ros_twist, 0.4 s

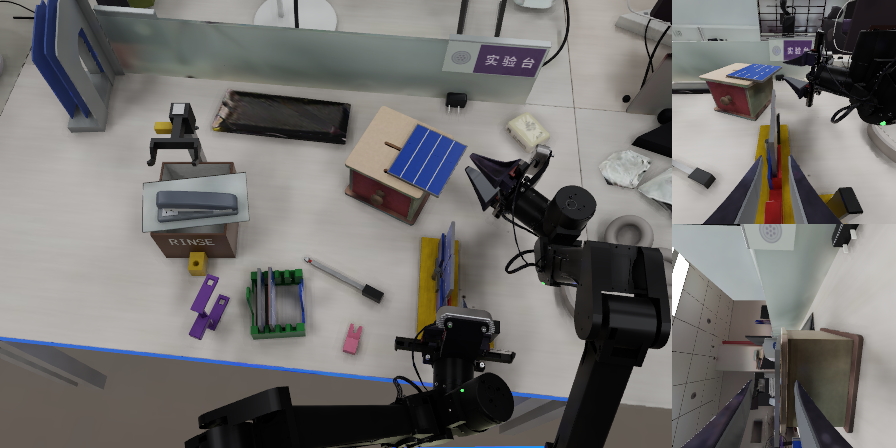R 528 -242 113, 72 70 0, -2 1 -100, 39. L 272 -181 112, 97 -15 -21, -15 -99 1, 25. Camera 1 0 953, 44 0 -90, -1 -100 -1

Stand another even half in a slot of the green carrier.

right_twist: {linear: {x: 0.026, y: 0.031, z: 0.000}, angular: {x: 0.00, y: 0.00, z: 0.00}}
right_gripper: {position: 0.040}
left_twist: {linear: {x: 0.000, y: 0.000, z: -0.001}, angular: {x: 0.00, y: 0.02, z: -0.01}}
left_gripper: {position: 0.024}
